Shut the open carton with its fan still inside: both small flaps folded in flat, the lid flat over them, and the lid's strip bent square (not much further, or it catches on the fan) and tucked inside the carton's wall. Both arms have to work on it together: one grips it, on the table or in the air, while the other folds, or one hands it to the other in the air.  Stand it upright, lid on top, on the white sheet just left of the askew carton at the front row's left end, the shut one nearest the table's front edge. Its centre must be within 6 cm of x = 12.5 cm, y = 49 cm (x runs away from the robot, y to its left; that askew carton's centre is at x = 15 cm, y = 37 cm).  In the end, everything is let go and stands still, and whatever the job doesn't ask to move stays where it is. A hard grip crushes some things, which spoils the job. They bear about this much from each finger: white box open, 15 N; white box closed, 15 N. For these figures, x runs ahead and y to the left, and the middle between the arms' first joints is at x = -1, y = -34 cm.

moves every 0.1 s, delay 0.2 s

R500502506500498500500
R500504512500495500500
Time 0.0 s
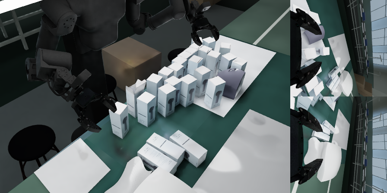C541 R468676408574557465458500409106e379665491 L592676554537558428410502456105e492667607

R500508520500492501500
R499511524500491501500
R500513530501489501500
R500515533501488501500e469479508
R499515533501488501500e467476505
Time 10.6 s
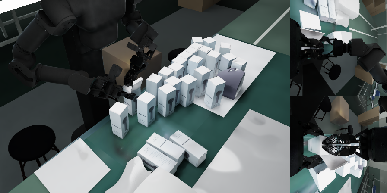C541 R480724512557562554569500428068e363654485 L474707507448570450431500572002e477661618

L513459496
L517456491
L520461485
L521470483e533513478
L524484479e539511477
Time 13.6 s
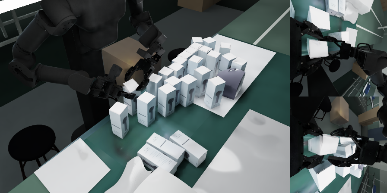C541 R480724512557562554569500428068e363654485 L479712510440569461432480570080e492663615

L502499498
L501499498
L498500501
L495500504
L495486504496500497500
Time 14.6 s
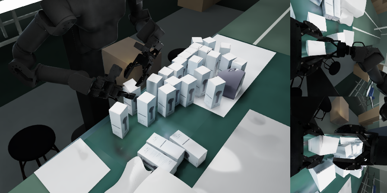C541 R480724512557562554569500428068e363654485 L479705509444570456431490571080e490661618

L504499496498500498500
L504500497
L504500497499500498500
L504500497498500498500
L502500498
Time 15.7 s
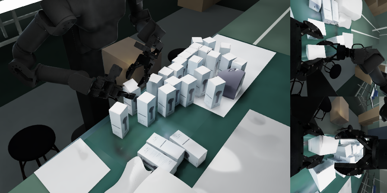C541 R480724512557562554569500428068e363654485 L482705507448570452430496571080e491661618

L501505500
L500506501499500499500
L500505500
L499506501
L500505501499500499500
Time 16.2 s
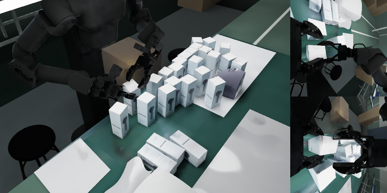C541 R480724512557562554569500428068e363654485 L482707507449570451430499571080e490660619

L500505501
L500505501
L500506500
L500505500
L499505500
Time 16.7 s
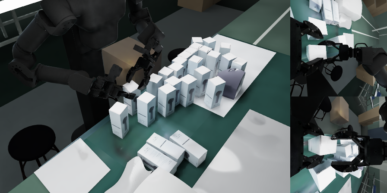C541 R480724512557562554569500428068e363654485 L482710507449571450430500571080e490660620

L499505500
L499505500
L499505500
L499505500
L500500500
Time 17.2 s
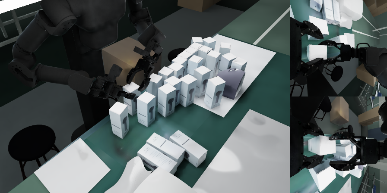C541 R480724512557562554569500428068e363654485 L482712507449571450430500572080e490660620

L500500500500500500500
L500499500
hold
hold
hold
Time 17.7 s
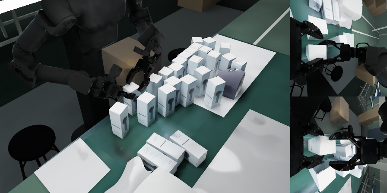C541 R480724512557562554569500428068e363654485 L482712507449570450430501572080e490660620

R500500500500500500520 L496499501501500500508
R500500500500500500520 L493498502501499500508
R494488493500500499517 L488501505500500500506
R488476486500501499507 L487505508
R485471480 L490512506
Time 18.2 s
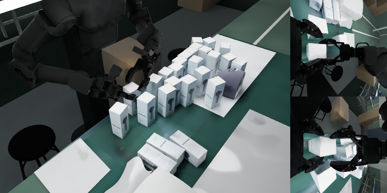C541 R479724512556562555569501428084e362654485 L480712508450571450430500571086e489659621

R485470481 L494518502
R492482487 L497513501
R493484489 L498508500
R491482489 L499507498
R491481487 L499508499
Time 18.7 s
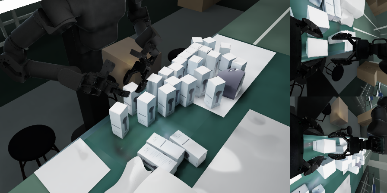C541 R472712505557561555569501427088e355645483 L477718510450571451430501572087e488658622

R495488492 L499504499
R497490493 L499501498500500501478
R497490493 L499500498500500501478
R497490493 L499499498500500500482
R497491494 L499499499500500500492
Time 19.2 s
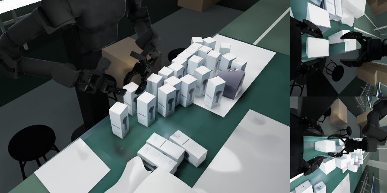C541 R469707502557561555569501427088e351641482 L477720510449571451430500572078e488658622

R498492495
R499493495
R499493496
R499493497 L500500499500500500507
R500494497
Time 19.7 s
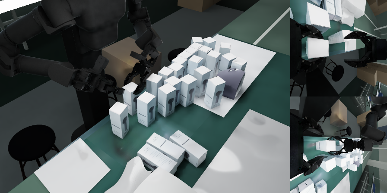C541 R467704500557562554569501427088e350638482 L477720509449571451430500572068e488658622

R500494497
R501495497
R501497498
R502497499
R502498499
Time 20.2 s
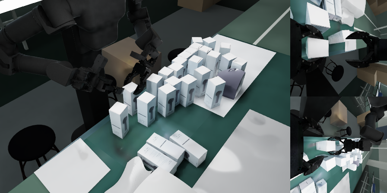C541 R466702499557562554569501427088e349637482 L477720509449571451430500572068e488659622

R502498499
R502498499
R501498499
R501499499
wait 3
L500488500
L501477500
L501461497
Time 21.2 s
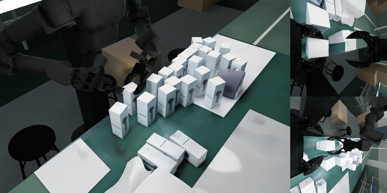C541 R466702499557561554569500427088e349637481 L477720509449571451430500572068e488659622

L502453498499501500500
L501445494497503501500
L502443492497505501500
L503442489497506501500
L501441487496506502500
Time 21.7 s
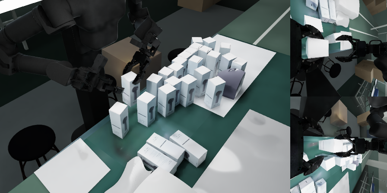C541 R466702499557561554569500427088e349637481 L477699509446570452432498574068e490660619

L502442487495506502500
L502442487495506501500
L514458483497501500500e546503462
L523473479498497499500e545497469
L527484482500495497500
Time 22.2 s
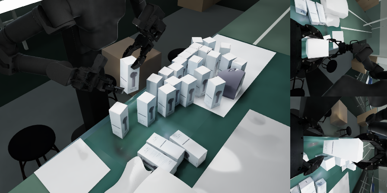C541 R466702499557561554569500427088e349637481 L478671503438565455440498580068e502666603

L515491490500497498500
L513496491500497499500
L515499491500496500500e518492497
L516499490500496499500e521491498
L517500493501496498500
